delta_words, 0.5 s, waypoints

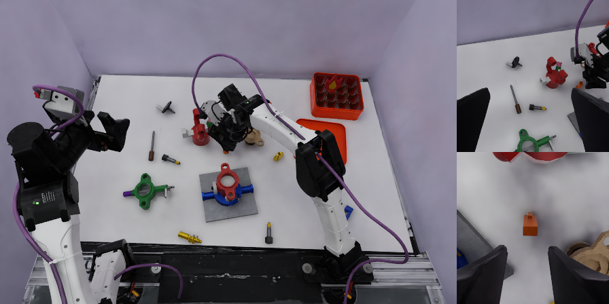R 4 884 563, -40 89 21, 43 -2 90, 43. L -273 565 425, 29 13 95, 96 -8 -28, 87. Camera 965, 0 86 51, 100 0 0

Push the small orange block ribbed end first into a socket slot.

R left 6 down 10 away 6 tipaway 1 cw 1 tipleft 2 close 1 L right 0 tipaway 0
